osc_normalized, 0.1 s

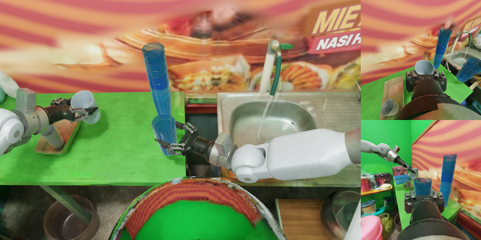R 479 117 184, 48 86 -16, 87 -49 1, 71. L 553 366 234, 72 -38 -58, -46 -89 1, 72. Camera -7 -1 936, 57 7 -82, 3 -100 -6

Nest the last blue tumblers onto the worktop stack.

[0.002, 0.002, 0.035, 0.000, 0.002, -0.004, -0.09, 0.014, 0.025, -0.005, 0.002, -0.001, 0.019, -0.07]
